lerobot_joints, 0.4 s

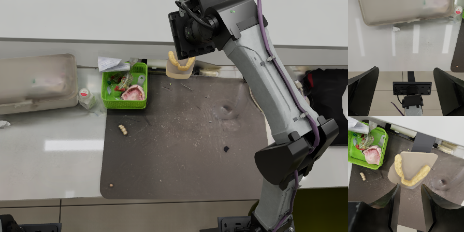R joints 27 115 126 -69 5 9, 412 -108 244, 50 16 -85, 29 -96 -1, 33. L joints 10 85 111 -87 6 9, 275 350 323, 49 -1 -87, 0 -100 2, 87. Camera 0 0 853, 37 -11 -92, -4 -99 10
{"right_j1.pos": 27.5, "right_j2.pos": 115.2, "right_j3.pos": 125.7, "right_j4.pos": -69.4, "right_j5.pos": 5.1, "right_j6.pos": 9.0, "right_grip.pos": 37, "left_j1.pos": 10.3, "left_j2.pos": 85.0, "left_j3.pos": 111.0, "left_j4.pos": -87.2, "left_j5.pos": 5.8, "left_j6.pos": 8.8, "left_grip.pos": 100}

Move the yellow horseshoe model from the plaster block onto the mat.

{"right_j1.pos": 29.4, "right_j2.pos": 120.2, "right_j3.pos": 132.4, "right_j4.pos": -69.7, "right_j5.pos": 6.4, "right_j6.pos": 10.2, "right_grip.pos": 37, "left_j1.pos": 10.3, "left_j2.pos": 85.0, "left_j3.pos": 111.0, "left_j4.pos": -87.2, "left_j5.pos": 5.8, "left_j6.pos": 8.8, "left_grip.pos": 100}
